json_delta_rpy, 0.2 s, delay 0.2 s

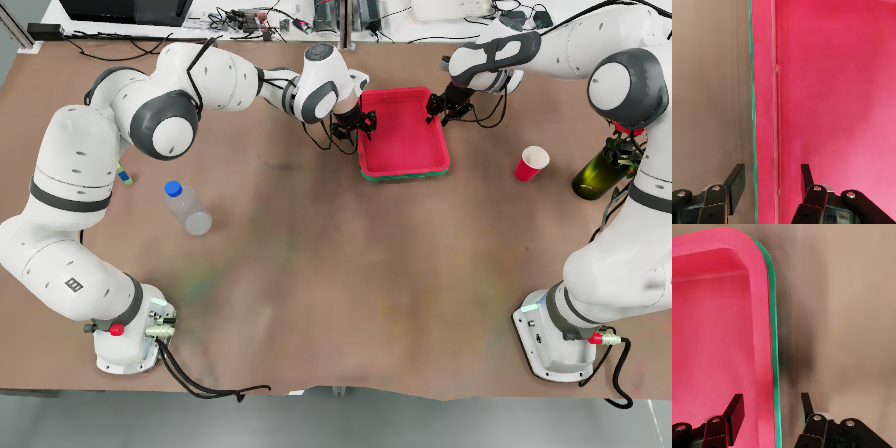R 602 -286 40, -5 30 -95, 10 -95 -31, 51. L 525 -48 48, 4 -32 -95, 12 -94 32, 50. Camera -239 5 1034, 43 2 -90, 2 -100 -1

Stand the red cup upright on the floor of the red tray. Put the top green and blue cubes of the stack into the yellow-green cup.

{"right": {"position": {"x": -0.2, "y": 0.2, "z": -0.5}, "grip": 0.57}, "left": {"position": {"x": -0.1, "y": 0.1, "z": 0.6}}}
